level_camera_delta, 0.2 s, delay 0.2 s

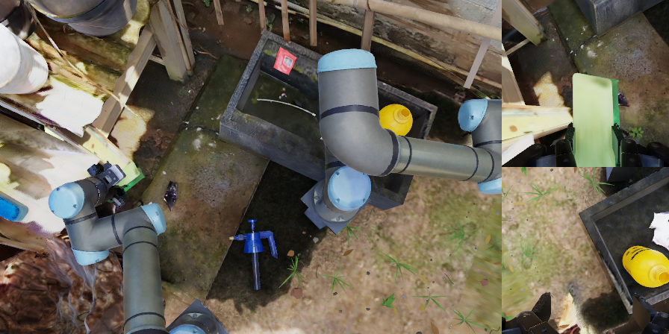R 657 1259 359, 0 100 0, -62 0 79, 88. L -390 1285 260, 10 94 34, 63 21 -75, 40. Camera 1727, 0 97 23, 100 0 0

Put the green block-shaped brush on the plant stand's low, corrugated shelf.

R500500500500500500500 L375469477493484493460
